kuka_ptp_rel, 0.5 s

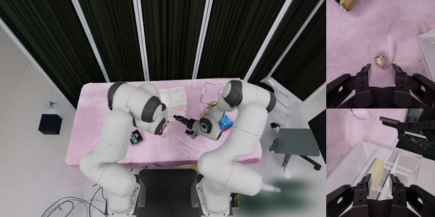R joints -25 51 21 -135 121 122 17, 467 -68 122, 55 77 -33, -5 42 91, 32. L joints -30 37 0 -142 -4 178 -143, 384 41 90, 0 0 -100, 95 -30 0, 38. Camera -181 -4 1350, 51 2 -86, 0 -100 -3

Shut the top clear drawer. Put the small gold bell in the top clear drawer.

R: PTP_REL {A1 -0.22, A2 -1.70, A3 0.47, A4 -1.08, A5 0.23, A6 0.20, A7 0.63}
R: GRIP(32.2)
L: PTP_REL {A1 -0.23, A2 0.28, A3 0.18, A4 0.09, A5 -0.59, A6 -0.05, A7 -0.91}
